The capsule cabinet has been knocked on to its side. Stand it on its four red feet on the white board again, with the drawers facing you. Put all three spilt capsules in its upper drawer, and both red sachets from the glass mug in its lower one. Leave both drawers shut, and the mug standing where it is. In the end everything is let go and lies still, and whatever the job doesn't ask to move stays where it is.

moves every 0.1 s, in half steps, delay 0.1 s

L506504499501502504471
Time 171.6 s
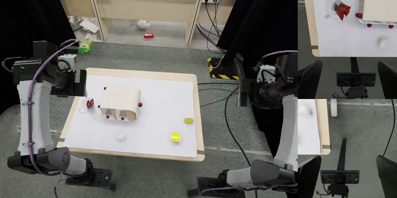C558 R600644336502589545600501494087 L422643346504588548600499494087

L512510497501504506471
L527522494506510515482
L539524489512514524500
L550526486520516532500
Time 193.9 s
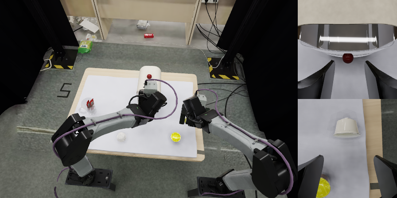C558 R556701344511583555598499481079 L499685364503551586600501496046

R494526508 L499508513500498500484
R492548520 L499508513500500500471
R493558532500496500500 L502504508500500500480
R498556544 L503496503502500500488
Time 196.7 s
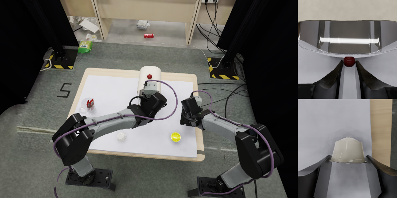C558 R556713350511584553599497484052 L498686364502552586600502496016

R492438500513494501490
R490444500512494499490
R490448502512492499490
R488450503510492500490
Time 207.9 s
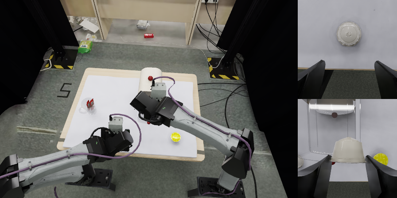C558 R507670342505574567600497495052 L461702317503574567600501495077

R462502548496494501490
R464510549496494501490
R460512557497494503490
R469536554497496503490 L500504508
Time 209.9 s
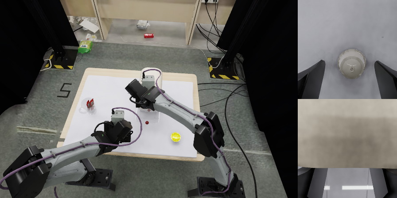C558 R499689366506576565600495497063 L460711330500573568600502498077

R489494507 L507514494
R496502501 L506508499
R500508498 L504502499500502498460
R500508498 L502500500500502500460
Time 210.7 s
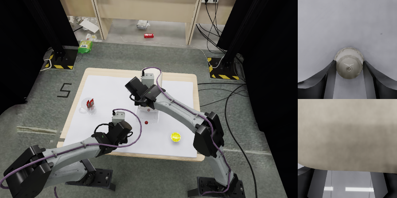C558 R497687367503575566600498497063 L461713329503574567600501495041

R502498491
R502490483
R502468463
R504446446
R504446448
R508426439 L500496498
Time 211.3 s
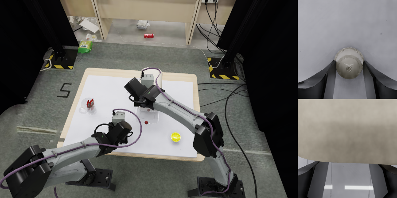C558 R496687365504576564600497498063 L461713329503574567600501495041

R515408433 L499492496
R519386424505502503500 L499486494
R522386437509502504500 L499486494
R548394440507502504516 L497476488
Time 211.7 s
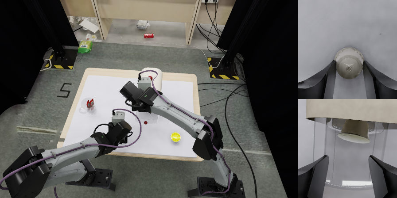C558 R494683356503578562600496500063 L461713329503574568600500495041

R574412438507502503516 L499466486
R592426427502500500510 L500452484
R572440440 L506454490
R567450442502496500500 L512440491
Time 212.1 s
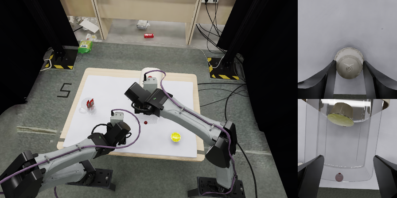C558 R502674349502578563600498501078 L460710327503574567600500494041

R571468436500494500500 L513430487
R583478425496490499500 L519416483
R559466443501492504500 L509430488502494501490
R546470452504490507500 L509430486499492504490
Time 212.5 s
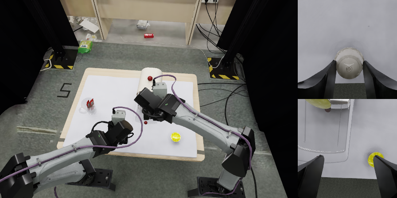C558 R512673340503580560600495502078 L464701325506574567600499492041

R547490454504490507500 L510426483497492507490
R557510446501490504500 L525408482497492505490
R545500457501492506500 L517426486497492505490
R538502460504492507500 L510432491496490507490
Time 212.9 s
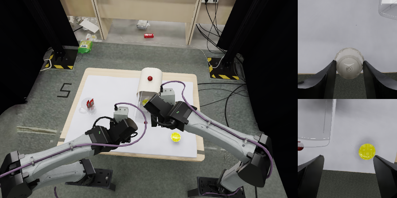C558 R520676333501581558600495506078 L470690323507575566600497492041

R540516460504492507500 L509430496494492510490
R553532453503490505500 L523416501496492509490
R537516465504492507500 L516432500497494507490
R530516469506492509500 L510446510496494509490
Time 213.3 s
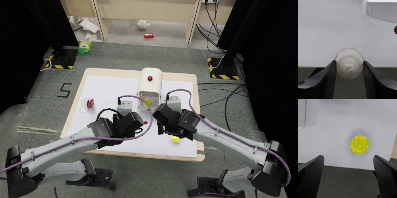C558 R527683327500583556599494508078 L475680324506576564600497494041

R530524470506492509500 L505454523494494510490
R542542461504492507500 L514448536494496510490
R534530468504492507500 L513454532495498505490
R525520476504492509500 L509466521495500505490
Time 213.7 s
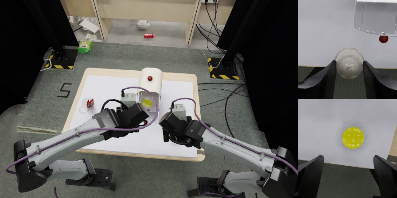C558 R533691322499584555599495511078 L478673328503577563600498497041

R518514481506494509500 L502478510494502508490
R522516481506494509500 L502482510496502507490
R520514481506494507500 L502484510495502505490
R519508483506496507500 L502484508497502505490
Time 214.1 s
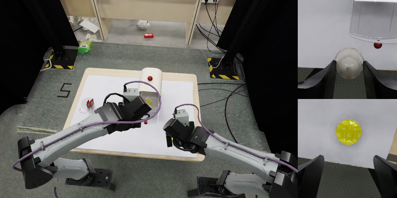C558 R536696318496584554599496513078 L480670331503578562600499497041

R514504489506496507500 L501484506
R514502489506496507500 L500486502
R514502489505496505500 L498488500
R514500489505496505500 L498488500
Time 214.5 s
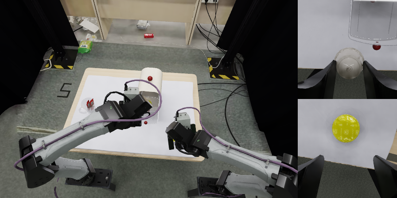C558 R538699317495584554599497514078 L480670332503579562600500496041

R514502489505498505500 L498488500
R514500491503498505500 L498488500
R510494491503498505500 L498490500
R507490494505498505500 L498496499
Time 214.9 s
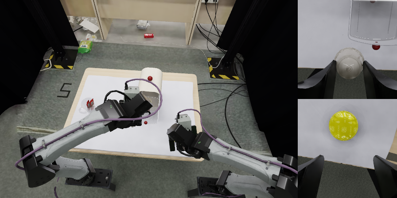C558 R539701316495584554599497515078 L480669332503579562600500496041

R507488494505498505500
R509488496505498505500
R509490496505498505500
R507490496
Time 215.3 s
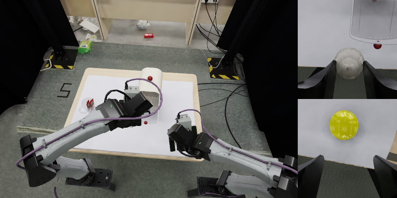C558 R539701315493584554599498515078 L480668332501579561600502496041

R503496497
hold
hold
hold
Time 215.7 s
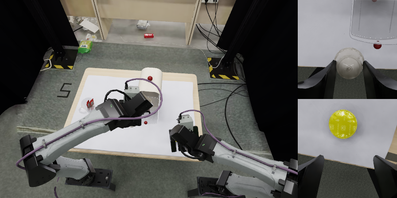C558 R539700315492583555599499516078 L480668332501579561600501496041

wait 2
L509498510
L519498518
L537500537
L551500552
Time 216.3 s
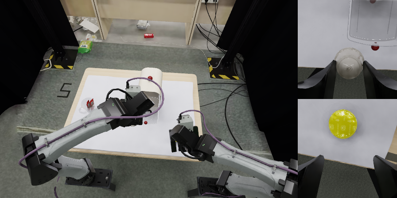C558 R539700315492583556599499516078 L481668333501579561600502496041

L546500547
L551502552
L556506557501500494490
L569508568503500493490
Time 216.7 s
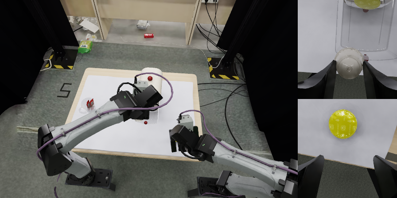C558 R539700315492583556599499516078 L488669340499580560600504496041

L553508551503502493490
L538530539503502493490
L528550533503502493490
L524556533503502493490
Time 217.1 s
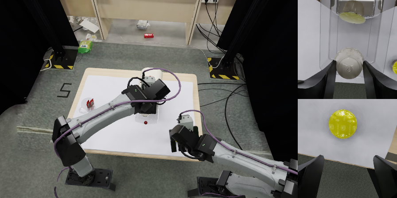C558 R539700315492583556599499516078 L495671347500580560600503497041

R496504507 L518582533
R491510512 L514592534
R491510512 L513570528
R483528524499498496500 L514548542
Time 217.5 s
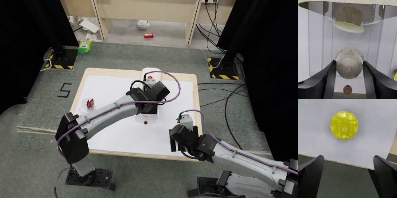C558 R539700316491582556599500516078 L496682351499581559600503497041

R476542538 L515530556505502495490
R476556547497496497500 L510524561503502495490
R476558549 L512516561503502495490
R479550544 L518502549504504493490
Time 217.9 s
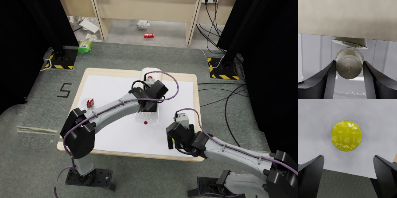C558 R537706320493583555599498516078 L496687358498581559600504498041

R480548537 L517500537505504495490
R484536528 L516500523505504495490
R487528522 L514500517505504495490
R491520512 L514500515503502493490
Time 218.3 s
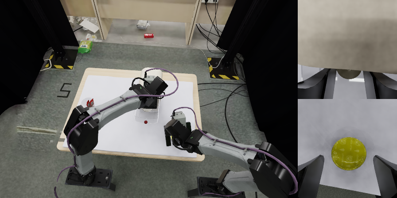C558 R535711326492582556598498517078 L496687362499581559600504497041

R493518506 L513500513503502493490
R499516502 L511500514503502495514
R500518500 L511502512503500495511
R502518500 L510500510503500495508
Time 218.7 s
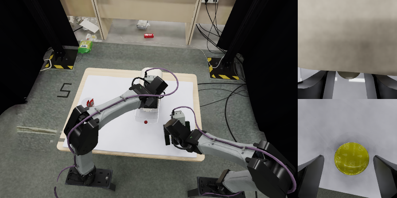C558 R534712327490581557598500518078 L497687362500580559600503496047

R502518500 L508500508
R501514498 L505500505
R500508498
R500502500500500500460
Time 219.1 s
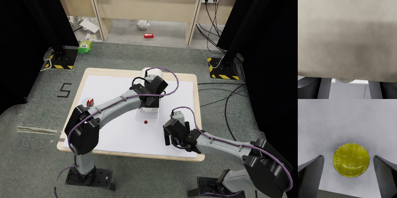C558 R534714327491583555598499518078 L498687364502580560600501496052

R500500500500500500460
R500500500500500500468
R500500500500500500479
R502500500500500500479
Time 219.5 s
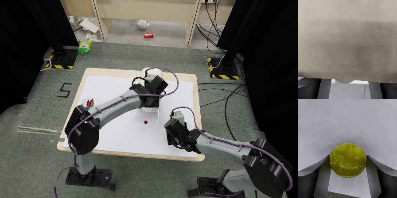C558 R534714327490583555598499518052 L498688364502580560600501496052

R500500500500500500479
L498490490
L498480482
L496458466
L496434448
L491428443
R501494498 L476414434504500501522
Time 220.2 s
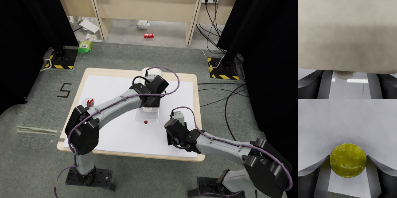C558 R534714327491583555598499518052 L499685362502580560600501496052

R501490498 L460408433508498500522
R501484496 L447406432509496502515
R502468491 L423430444515498503500
R503450487 L403458453518498506500
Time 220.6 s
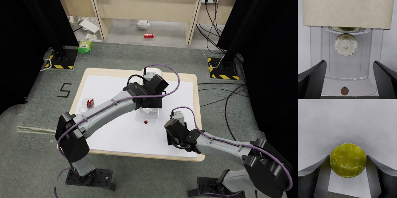C558 R534714327491583555598499518052 L497672355506577563600497494073

R503436485 L391480464520498508500
R490414492502504501490 L397482479526500504500
R483404496500506502490 L400478494531502501500
R480400494498508500490 L401476496533502501500
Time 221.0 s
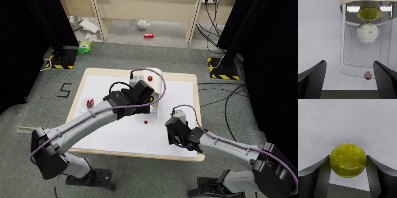C558 R534707326491583555598499518052 L483669348505573568600499494073

R492422492498508499490 L428476500529502500500
R494426493497510497490 L430480500529504500500
R494426493494512493490 L424490499529504501500
R484412502497514495490 L408498493529504501500
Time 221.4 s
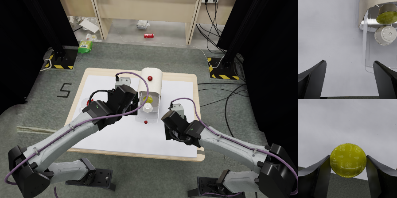C558 R530696327490584554599501516052 L470667347506564576600499493073

R490434500497512495490 L433492493524506498500
R495450495494512491490 L441494493526510498500
R494454493491514488490 L441504493526512498500
R485444499491514490490 L425516488528510498500
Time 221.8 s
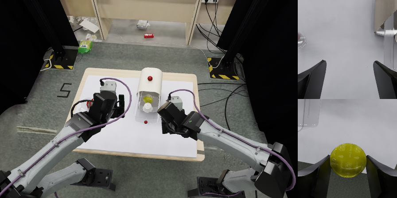C558 R525685330491584554599502512052 L457668346506555583600500493073

R487450499494512493490 L449504491524510497500
R489452498494514491490 L455502494526514496500
R484454500491516490490 L454508496526516498500
R480458503491516490490 L453516492524514498500
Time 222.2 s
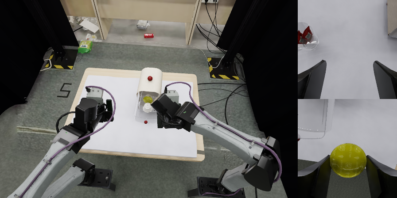C558 R520677332494586552600502508052 L444670345506547588600499494073

R480464501494516491490 L457514491526518498500
R487470497491516490490 L464512496528522498500
R496478493493514489490 L479512497522520499500
R502484491496512491490 L489506496523522501500
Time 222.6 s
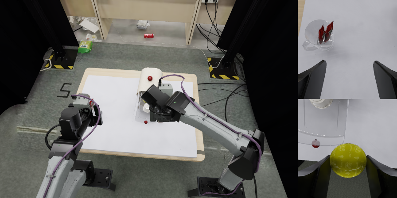C558 R513672336496587550600503502052 L431674343503539592600498497073

R511490485496510491490 L496500499525524500500
R507488488498508490490 L483508498523518501500
R506488490500506492490 L487508497521518501500
R508490490500504492490 L500500498521522501500
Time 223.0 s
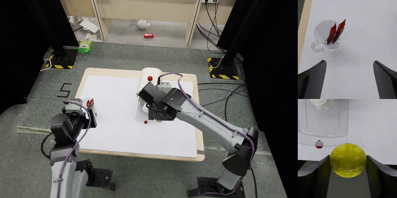C558 R512671336499588548600502499052 L425677342506533594600498494073

R512492489500504492490 L502498500519520504500
R510492490501504494490 L504498499517518504500
R508492490501504494490 L506500499515516505500
R508492492501504494490 L508500498513514503500
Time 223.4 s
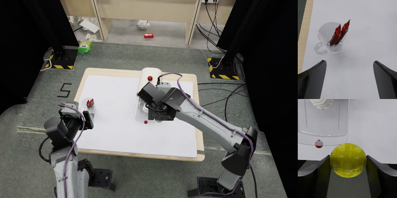C558 R512671335500588547600501498052 L422677342510528596600498491073

R506492492501502494490 L506502499513512503500
R507496494 L503504497513512503500
R505500497 L500506498511510502500
R504500499 L506506499509510502500
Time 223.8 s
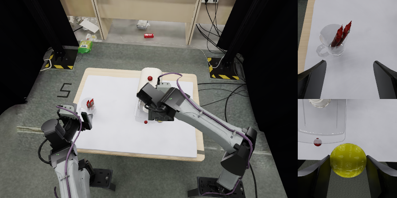C558 R513670335502588548600499497052 L420677342511524596599498489073

L512504499507510503500
L514508499505508503500
L512510499504508501500
L510510498504506501500
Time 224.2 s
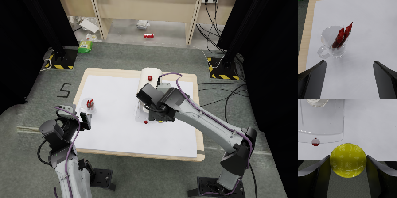C558 R513670334503588547600498497052 L420676342512523597599499488073

L510510498504506501500
L508506498
L504498499505502503500
L502494500
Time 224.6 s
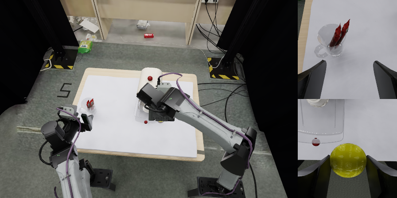C558 R513670334503588547600498497052 L421678342514522596599499486073

hold
hold
hold
hold
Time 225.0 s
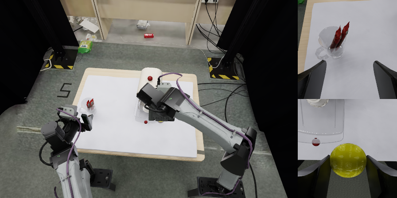C558 R513670334503588547600498497052 L421677342514521597599500485073

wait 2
R487500507502496501490
R476498514502494501490
R451498530502486501490
R435498540504478499490
R442500532501478498490
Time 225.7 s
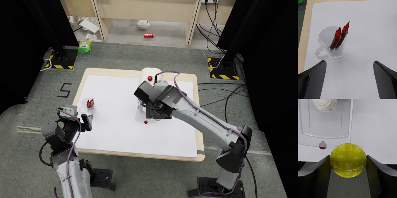C558 R509669338501587549600499499052 L421677342514521597599500485073

R443508528500476498490
R439514528500474498490
R440514526500476498490
R455538517498478499490
